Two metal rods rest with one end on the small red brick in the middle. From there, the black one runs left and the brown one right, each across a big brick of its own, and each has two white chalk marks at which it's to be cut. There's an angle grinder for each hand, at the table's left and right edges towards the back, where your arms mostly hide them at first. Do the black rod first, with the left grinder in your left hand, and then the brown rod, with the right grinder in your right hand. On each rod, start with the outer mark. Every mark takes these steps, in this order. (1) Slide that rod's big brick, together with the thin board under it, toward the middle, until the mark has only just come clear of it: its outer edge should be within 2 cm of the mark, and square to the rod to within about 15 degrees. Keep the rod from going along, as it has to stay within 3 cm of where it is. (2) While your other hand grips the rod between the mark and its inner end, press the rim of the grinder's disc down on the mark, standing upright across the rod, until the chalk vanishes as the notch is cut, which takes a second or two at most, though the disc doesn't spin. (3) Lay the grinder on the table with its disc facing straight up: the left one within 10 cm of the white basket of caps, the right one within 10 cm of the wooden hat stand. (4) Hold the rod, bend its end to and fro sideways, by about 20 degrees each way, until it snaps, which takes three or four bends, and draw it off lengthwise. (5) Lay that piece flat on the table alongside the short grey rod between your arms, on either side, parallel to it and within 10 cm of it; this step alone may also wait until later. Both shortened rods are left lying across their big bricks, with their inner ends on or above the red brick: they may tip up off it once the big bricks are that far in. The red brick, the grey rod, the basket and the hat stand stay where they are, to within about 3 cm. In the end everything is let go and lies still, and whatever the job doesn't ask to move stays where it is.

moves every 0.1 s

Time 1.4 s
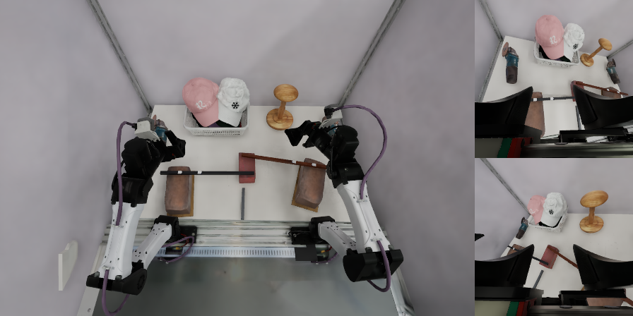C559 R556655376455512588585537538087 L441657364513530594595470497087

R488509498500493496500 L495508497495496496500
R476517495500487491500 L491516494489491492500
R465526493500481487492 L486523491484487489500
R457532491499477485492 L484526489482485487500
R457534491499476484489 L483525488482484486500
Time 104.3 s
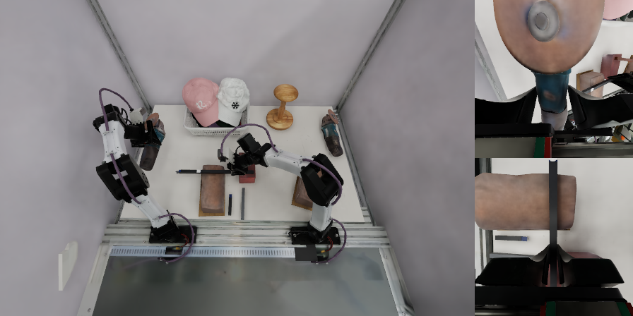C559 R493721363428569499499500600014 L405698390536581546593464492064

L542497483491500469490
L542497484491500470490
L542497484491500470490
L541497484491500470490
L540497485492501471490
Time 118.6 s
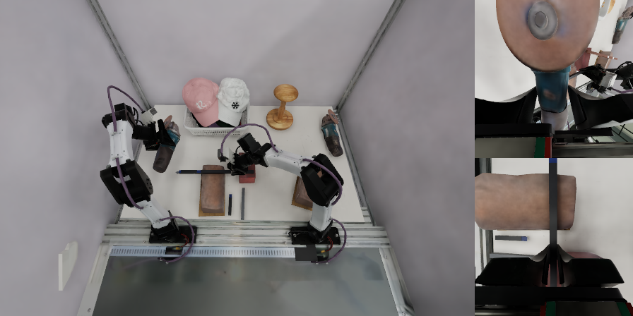C559 R493721363428569499499500600014 L425690382552577537584445498064

L500498502
L500502503
L500503504
L500503503
L500503503
L500503503
L500503503
L499503503
L499503503
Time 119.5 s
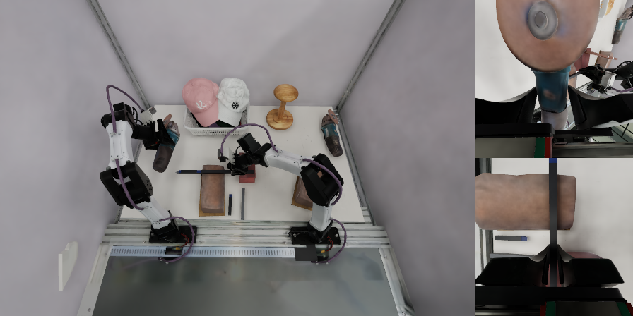C559 R493721363428569499499500600014 L425689382551577538584446497064

L499503502
L500503502
L500503501
L500503501
L490512508501500506490
L480521516504501513490
L478523517504501514490
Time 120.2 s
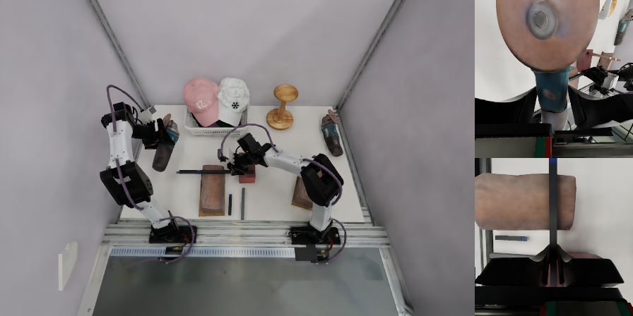C559 R493721363428569499499500600014 L423690384548578540586449496064

L471528522506501519490
L466532523507502522490
L470529518506502520490
L467533520506502523490
L464535523506502525490
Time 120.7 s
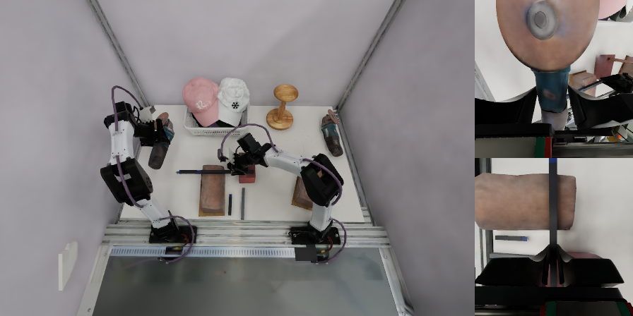C559 R493721363428569499499500600014 L415697391534583545594465492064

L467530521506502523490
L463530525508501526490
L460530528510501530490
L459535531512501533490
L458538533513500536490
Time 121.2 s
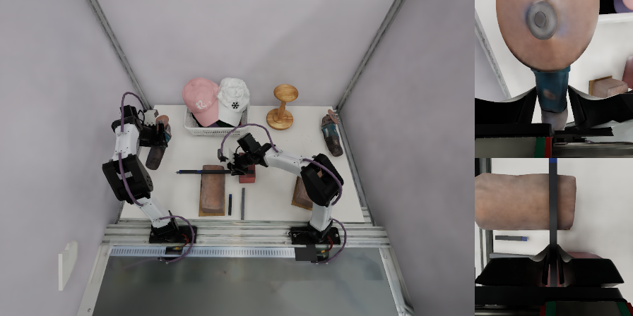C559 R493721363428569499499500600014 L408709396518586548598485488064

L463528530513499531490
L464528530514498532490
L464527532516497534490
L466524531516497530490
L469520527514497526490
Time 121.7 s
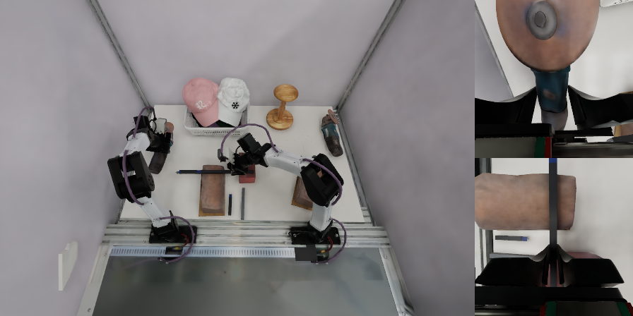C559 R493721363428569499499500600014 L405725398504586550599504485064

L471518517508496520490
L472518508505496518490
L476520496499496515490
L479524484494496514490
L481526478490496513490
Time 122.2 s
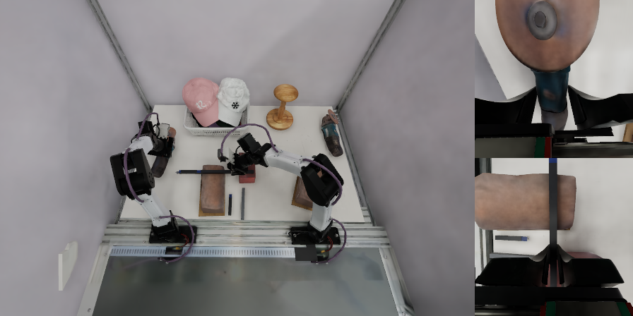C559 R493721363428569499499500600014 L405732397503587548599506484064

L482527471487496512524
L484531462483496511524
L484528462483496511523
L484526460483497511500
L485511458483497511500
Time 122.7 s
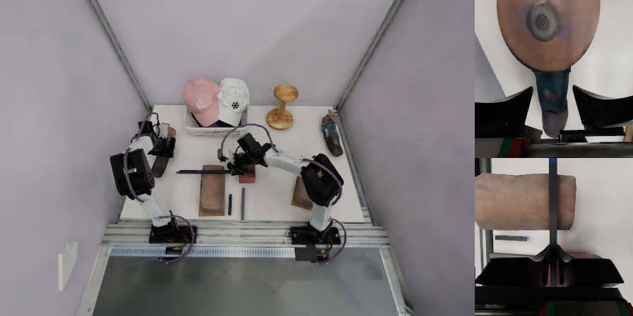C559 R493721363428569499499500600014 L405732397503587549599506484086

L485497455483497511500
L485486455482503511500
L485482458482509510500
L486489457480516509500
L488499453477521507500
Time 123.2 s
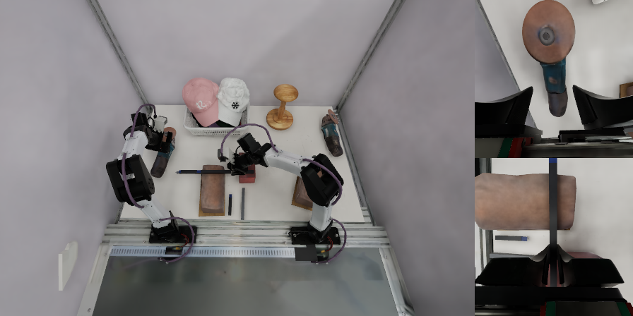C559 R493721363428569499499500600014 L405716396505587550596508475086

L495508448476525507500
L502510447476528506500
L511514446478529505494
L516515445480530505494
L522516445483530505489
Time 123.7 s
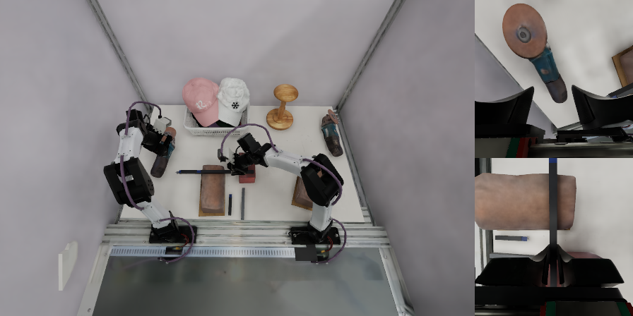C559 R493721363428569499499500600014 L409709390520589542584506446080

L526518445484531505493
L531522444484531504489
L532529441482531504493
L531534440481531504489
L530534440481531505494
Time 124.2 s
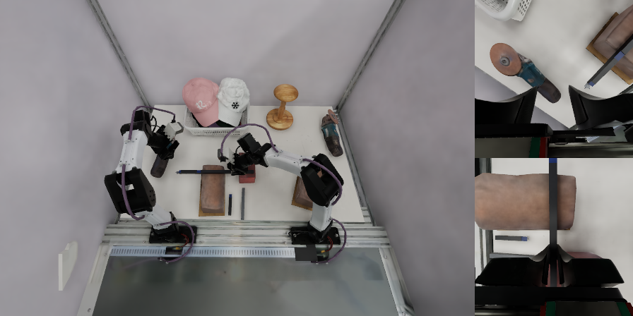C559 R493721363428569499499500600014 L423704383535586536560509420065

L529532441481531505490
L528531441482531506493
L515532448482523507495
L512534449482521508494
L508534451482519508494
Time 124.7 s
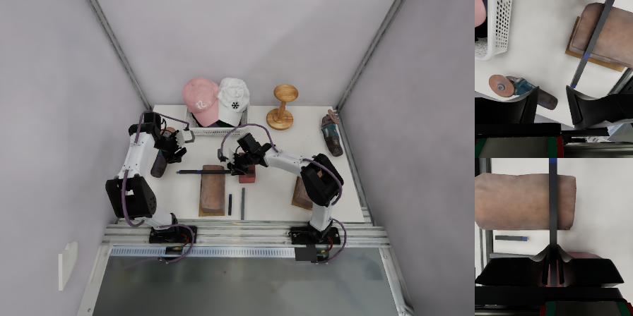C559 R493721363428569499499500600014 L436701376546585526533511406054

L509535451481519509495
L504535454481515509500
L500534456482513509494
L497534458482511510494
L497534458482511510495
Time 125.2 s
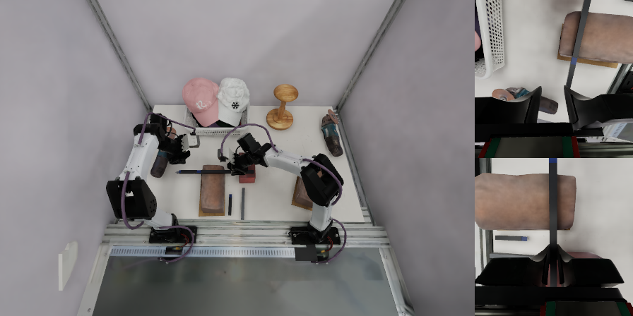C559 R493721363428569499499500600014 L442701373550585519519511402046

L496535458482511510500
L494535459482510510500
L493535460482510511500
L494535460482510511500
L492535461482509511500
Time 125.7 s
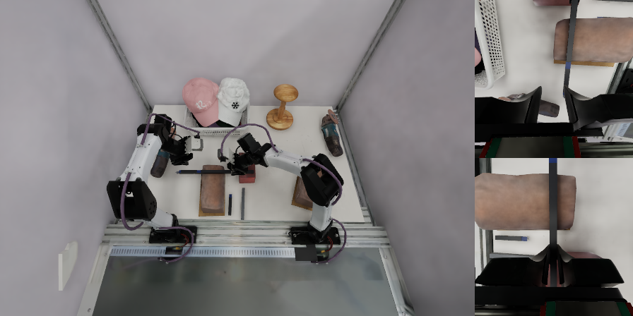C559 R493721363428569499499500600014 L446700371552584515509512401046

L488535463483506511500
L485535465483504511500
L484535466483504512500
L484536466482503512500
L484536466482503512500
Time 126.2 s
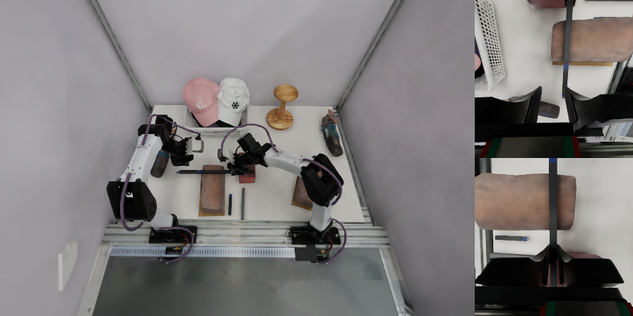C559 R493721363428569499499500600014 L447701369552584512507511401046

L484534468483502512500
L484528475486502511500
L485521484490501510500
L487513492494500508500
L490507498498500506500
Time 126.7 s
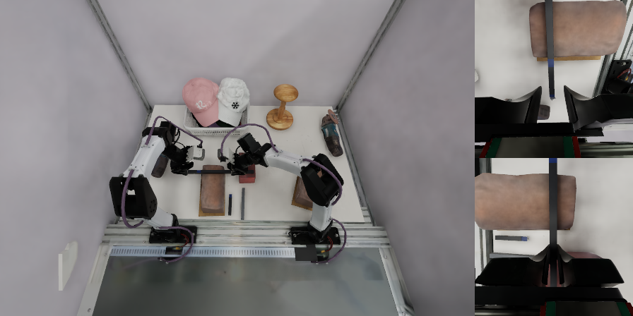C559 R493721363428569499499500600014 L445708361546589499504497400046

L494502500500500504500
L497501501
hold
hold
hold
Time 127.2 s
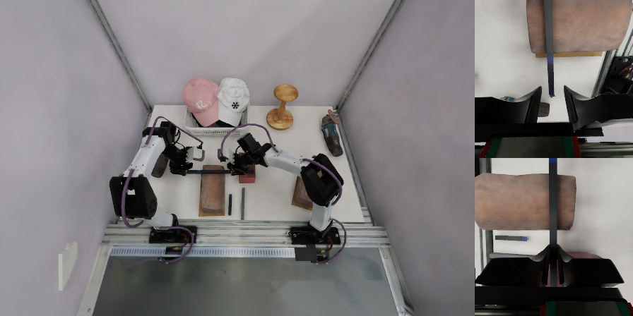C559 R493721363428569499499500600014 L443709361543590499504497400046

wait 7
L501512502501499499492
L502525503502499499492
L502530503502499499486
L502525506503499499492
L502513510504500499464
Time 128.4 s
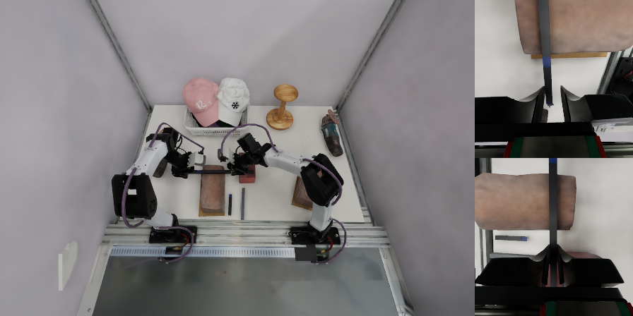C559 R493721363428569499499500600014 L443717360543590499504497400026

L501506508503500499469
L501502504501499499480
L501502501500499499487
L501502501500499499487
L501502501500499499487
L501499503499507499490
L501497506498515499490
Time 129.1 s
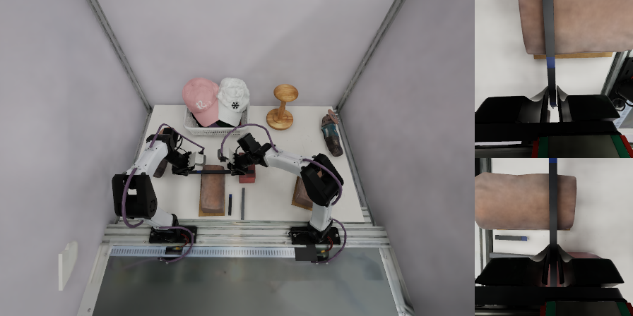C559 R493721363428569499499500600014 L443718362543590500502499400014

L502497509498522499490
L503497512499527499490
L503497512500530499490
R500500502 L504497513501531498490
R500500502 L504497511502525499490
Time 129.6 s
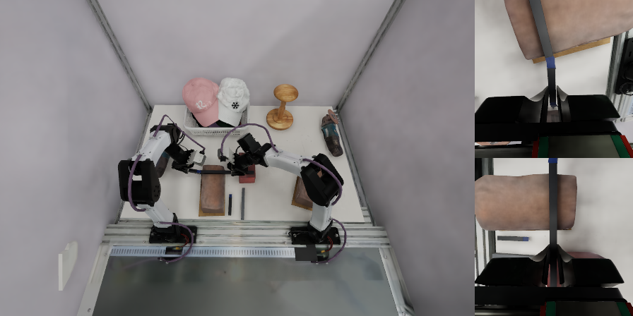C559 R493721363428569499500502600014 L443718365542589484478493403014

R500500502 L503497508503519499490
R500500502 L502496503505505499490
R500500502 L501496499505495500490
R500500503 L500496496505486500490
R500500502 L500497493504479500490
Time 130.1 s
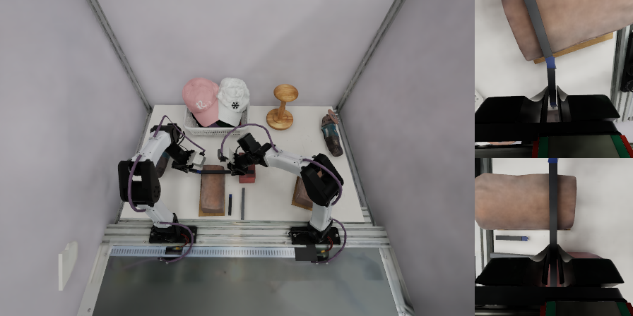C559 R493721363428569499498499600014 L443718365542590488477497403014

L500497491502474500490
L500497490500471499490
R500500498497502500490 L501497489500469499490
R500500498497502500490 L502497489500469499490
R501500498497502500490 L503497489499468498490
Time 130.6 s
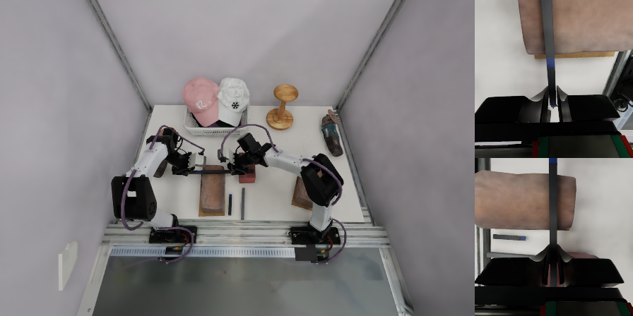C559 R493720364428569500497497600014 L443718361542590504506502400014

R501500498498502500490 L503497489499468498490
R501500498498502500490 L504497489499468499490
R500500498498502500490 L505497489499467499490
L504496493499475499490
L503496495498482499490
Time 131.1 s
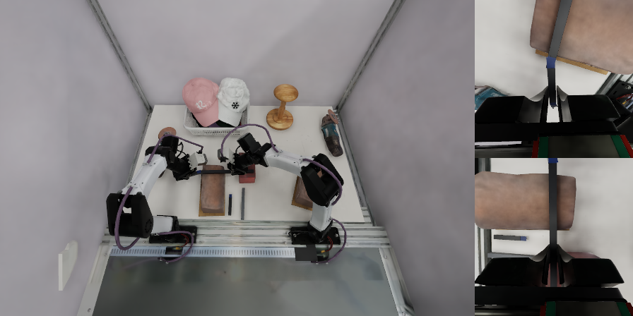C559 R493720363427569499498499600014 L444718358539590518535503406014

L501496501497496499490
L500497503497507499490
L499496507497516499490
L499496509497523499490
L500497509498527498490
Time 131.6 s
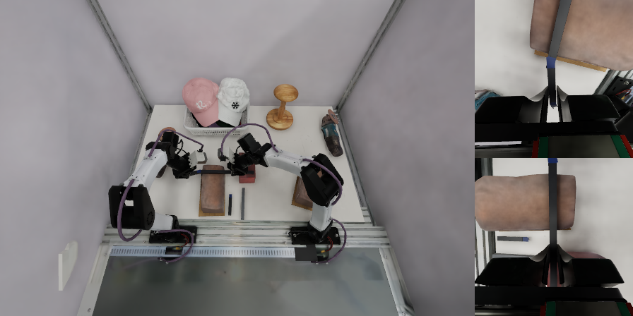C559 R493721363427569499501502600014 L444718359541591510527498404014

R500500502503498500490 L500497510499530499490
R500500502503498500490 L501497510500531499490
R500500502503498500490 L501497511500532499490
R500500502503498500490 L502497511501532498490
R500500502503498500490 L502497512501533498490
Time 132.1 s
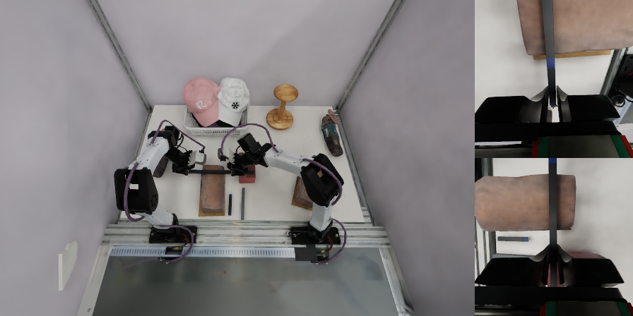C559 R493721363427569499501503600014 L443718363542590494497495400014

R500500502503498500490 L503497512501533498490
R500500502503498500490 L504497513501533498490
L504497509502526498490
L503497506502518499490
L502496501504504499490
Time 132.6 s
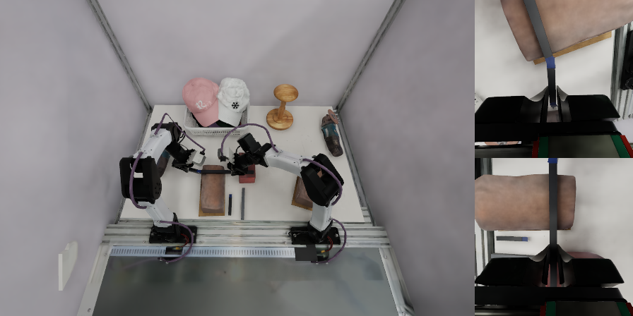C559 R493721363427569499500501600014 L444718366541589483473494404014

L501496497504494500490
L500496494504486500490
L500497492504479500490
L500497490502474500490
R501500497496502499490 L500497489500471499490
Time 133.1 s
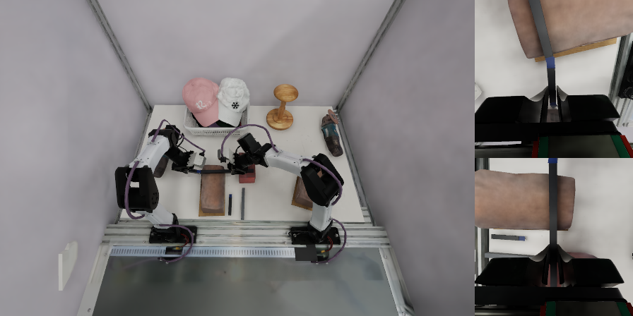C559 R493721364427569500497496600014 L443718364542591495486501401014

R501500497496503499490 L501497488499469499490
R501500497496503499490 L502498488498468498490
R501500497496503499490 L503497488498468498490
R501500497496503499490 L503497488499468498490
R501500497496502499490 L504497488499468499490
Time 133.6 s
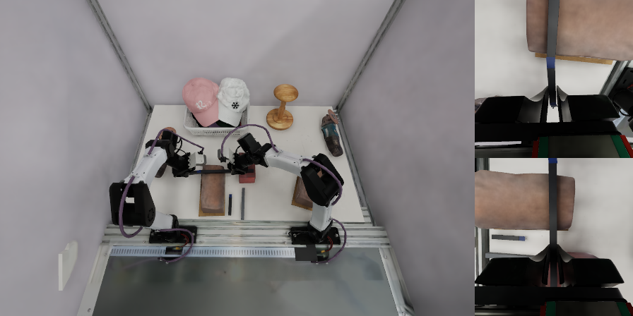C559 R493721364427569500498497600014 L443718360542590511519503402014

R501500497497502499490 L505497488499467499490
R501500497 L504497491498475499490
R501500498 L503497494498483499490
R501500498 L497496495497494499490
L492496495497500499490
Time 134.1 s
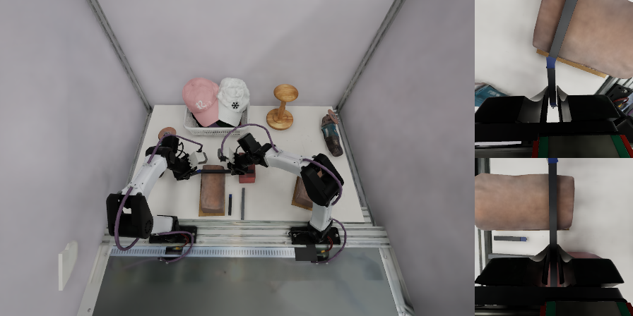C559 R493721364427569500500499600014 L444718358539590519539503408014

L491496494498502499490
L490495495498504499490
L488495495498504501490
L486495495498505502490
L483494495498505503490
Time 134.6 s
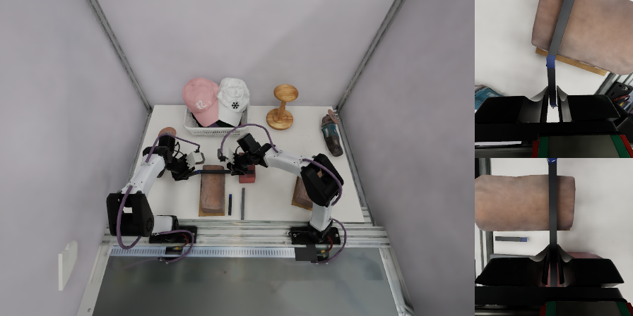C559 R493720363427569500500500600014 L443718357543588517536501407014

L482494495498506504490
L483494497499505504490
L487494498500504504490
L490493498500503503490
L492493498500502503490
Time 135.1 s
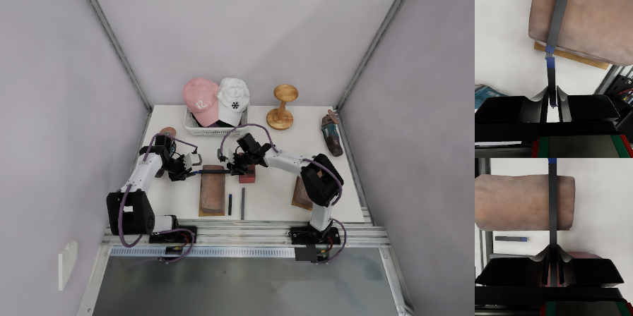C559 R493720363428569500500499600014 L440718357544589515532500405014

L492493498499501503490
L493493499499501503490
L493493499499501503490
L494494500500500503490
L496495502
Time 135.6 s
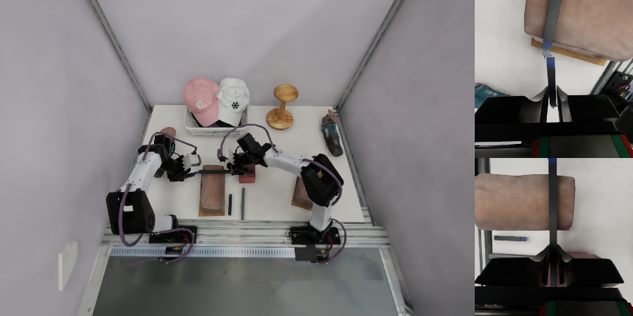C559 R493720363428569500499499600014 L439718355542590512531498405014

L497496504
L499496506503500501490
L500497506503500500490
L500498505
L501499504
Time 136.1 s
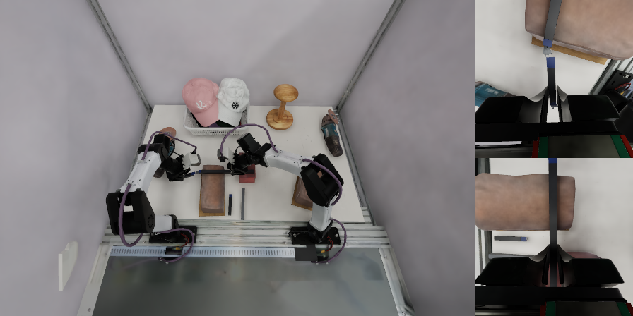C559 R493720363428569500499499600014 L438717356541590512531499405014

L501499503
L501499502
hold
hold
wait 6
L494486498499498499490
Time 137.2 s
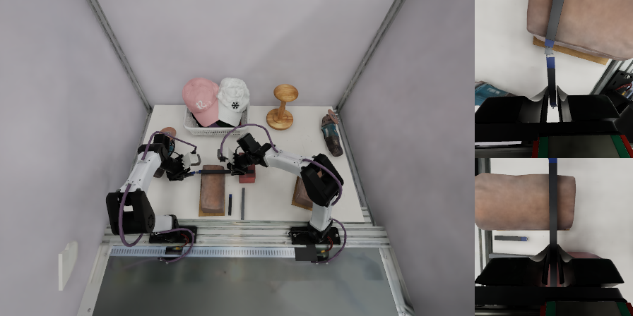C559 R493720363428569500499499600014 L438717356541590513531500405014

L487473497499495499490
L487473497498495499490
R500501499499500502490 L498471488497491498490
R500503499499500504490 L510473479496487498490
R499503499499500504536 L522479470496480497490
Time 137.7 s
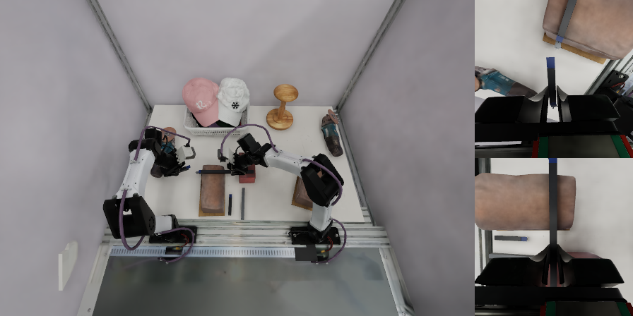C559 R493721363427569500499499600015 L435706357540589520541503409014

R498502499499500503536 L529485468497474497490
R498501499499500502534 L532497464495470498490
R497500503 L531509463493466498490
R497487504 L529515467492463499490
R497475505 L528514472494461499490
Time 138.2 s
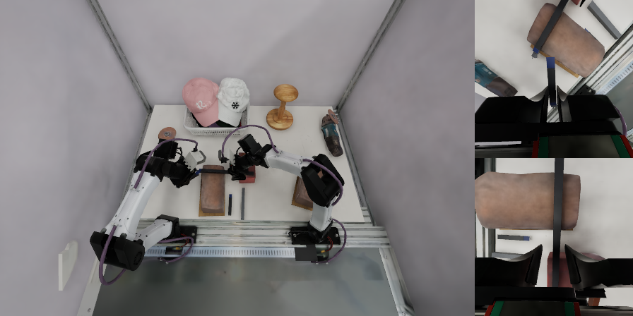C559 R493721361427568497498502600050 L450701343537588530562501421014

R501461505 L523512479496462500490
R503448507503501503500 L519512485497464500490
R507443507503501503500 L516512490498465501490
R507459506 L508512496499472501490
R518470505500504499500 L513511496500472501490
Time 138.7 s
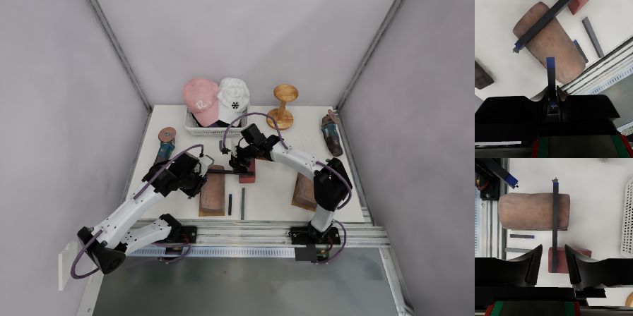C559 R495704362425566499499500600050 L460701335529589536581498441014

R527478505499508497500 L519511494501471501490
R529482505499509496500 L521510494501474502490
R533483508500512497500 L528510495501475502490
R536489509500515496500 L530507500503474501490
R542497511499518494500 L538503501505476501490
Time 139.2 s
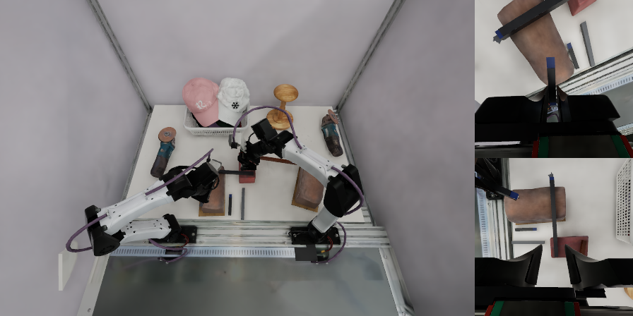C559 R506697362426568505508502600050 L470705329519590538591499458014

R534504510498515494500 L530499503506480499490
R535507510498516493500 L531498506506480499490
R536508510498517493500 L532499505506480499490
R544508509498519493500 L540499504506480500490
R536505510499516494500 L532502503505484501490
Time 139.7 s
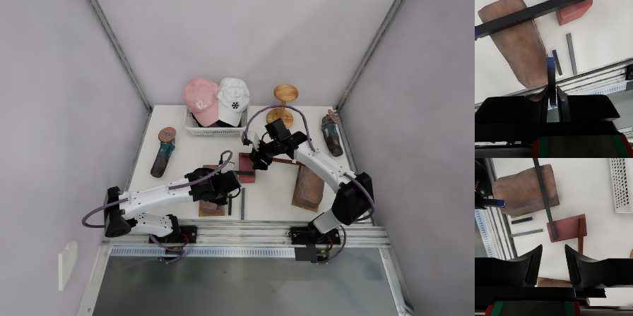C559 R520697363432572515525504597050 L486704326514590541596498472014

R537503511499517494500 L526507505505483501490
R539504511498518493500 L523511506506483502490
R546507510497520492500 L526513505506483502490
R552506510497521492500 L522524507506486502490
R552506509497521492500 L514533510506488502490
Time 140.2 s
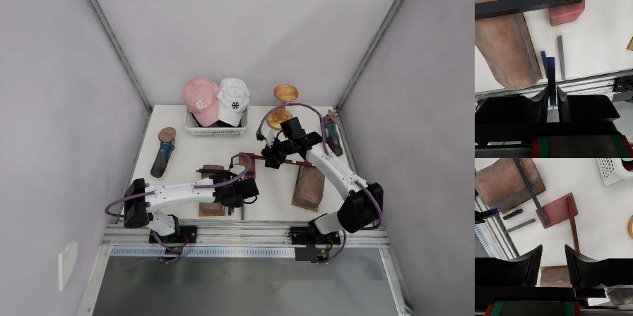C559 R534695365440575526544504590050 L497709325508590542599498486014

R551506509497520492500 L509536513506489501490
R551507509497521492500 L504545514506491502490
R550508508496520491500 L500552515506492503490
R548508507496520492500 L499552515506493503490
R537507506497515493500 L498540515507493502490
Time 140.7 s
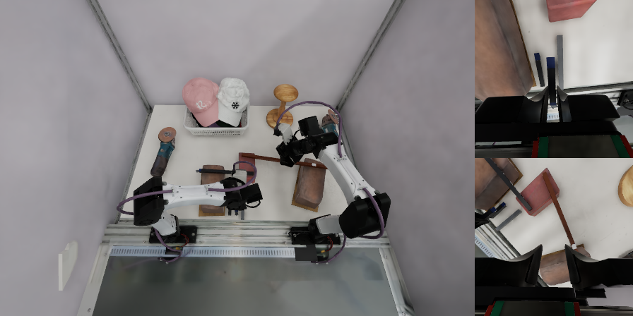C559 R552695367451580535563504578050 L500723326505590543600499492014

R532506506498513494500 L498525514507494501490
R528506506498512494500 L496514512507495501490
R527506506498511494500 L493509511506496502490
R525506506498511494500 L490509510506496504490
R522505506499509495500 L488510509505496505490
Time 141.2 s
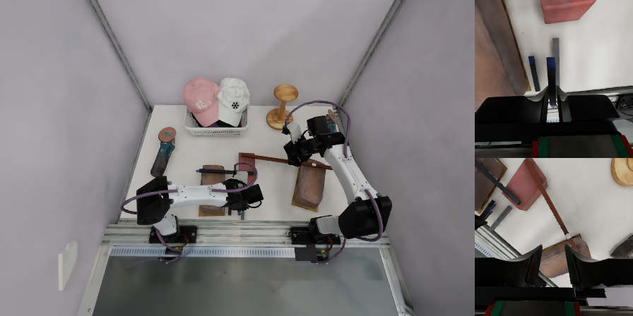C559 R560696367458582538571503571050 L502726328507590544600495494014

R519504507500508495500 L487510509505496505490
R518503507500508496500 L488509508505497505490
R517503507500507496500 L491507506504498504490
R517503507500507496500 L496503504503499502490
R516503507500507496500 L499500502
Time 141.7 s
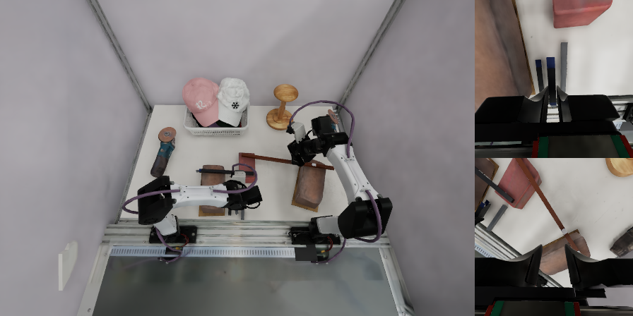C559 R564696367461583539574503567050 L499728330502588548600500497014

R513502507500506496500
R510502507500505496500
R508502507501504497500
R507502508501504497500
R507501508501504497500
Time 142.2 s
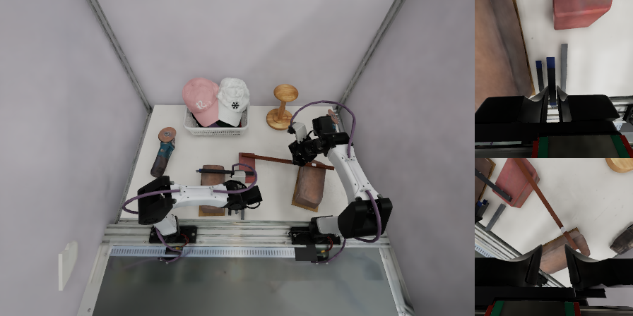C559 R565696367463584539575503566050 L499728330502587549600500497014

R507501509501504497500
R506501508501503497500
R505501508501502498500
R502500507
R501500507
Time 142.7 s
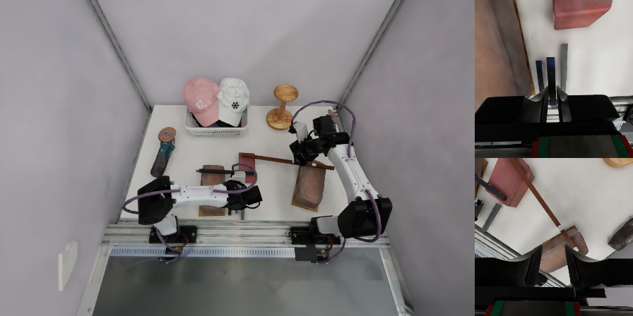C559 R567696368466585540577501563050 L499728330502587549600500497014

R499500506
R499500504
R499500502
hold
hold
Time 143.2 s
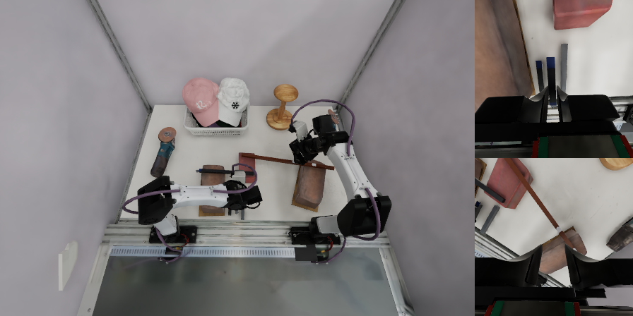C559 R567696369466585541577500563050 L499728330502587549600500497014

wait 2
R508501496498508501500 L501508499
R516502494495516501500 L502515499498500499490
R523503491493523500500 L503519500
R527504487491526500500 L505520500
R527505484490528500500 L506519501
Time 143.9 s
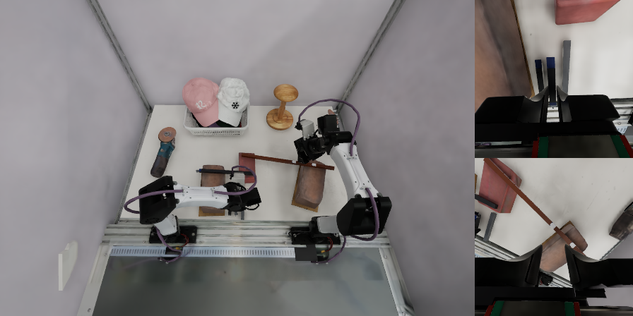C559 R573697369474586543588503547050 L498733329501588548600500497014

R528505481489529500500 L505519502
R528505480489529499500 L505513502500500498514
R527505479488529499500 L505509502500500499510
R528504478488529499500 L505505502500500499509
R528504479488529500500 L504504502
